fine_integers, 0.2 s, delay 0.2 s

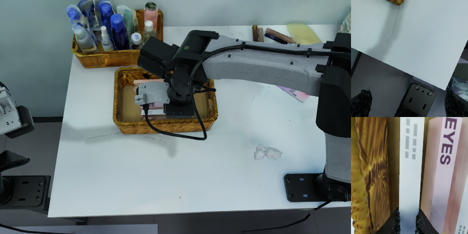R 188 -17 65, 0 13 -99, 100 4 1, 16. L 54 281 208, 18 -38 -91, -91 -40 -1, 72. Camera -120 5 716, 41 -4 -91, -2 -100 3
18770,-1692,6531,-21105,-22003,-1431,1558,5353,28091,20828,24002,-15650,5308,7150

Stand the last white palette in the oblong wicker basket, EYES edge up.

18883,-1452,4713,-21052,-22085,-1282,954,5355,28091,20829,23997,-15661,5311,7246
